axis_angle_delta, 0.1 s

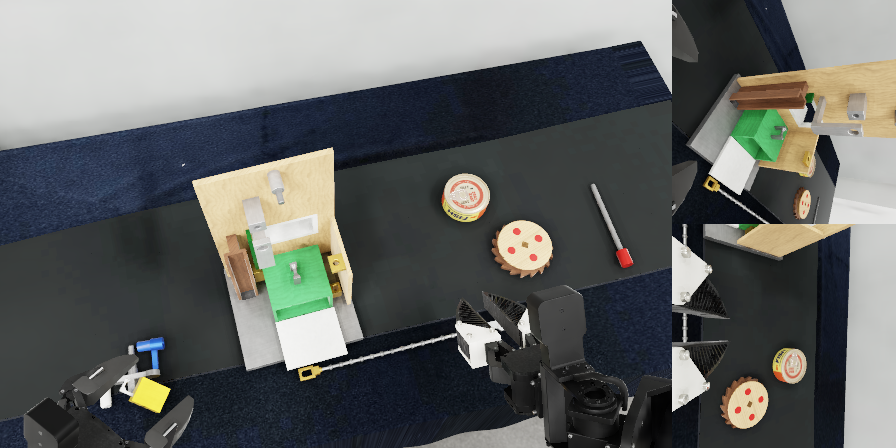R 417 -237 108, 70 2 -71, 2 -100 -1, 26. L 410 187 134, 61 -67 -42, -74 -68 0, 84. Camera 151 24 1007, 43 -10 -90, -22 -97 0

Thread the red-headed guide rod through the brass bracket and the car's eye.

right position: -1.4 -6.9 -1.0; rotation: -0.45 0.80 -0.39 1.2; gripper: 2.7
left position: 0.0 0.0 0.0; rotation: -0.02 -1.00 -0.02 0.1
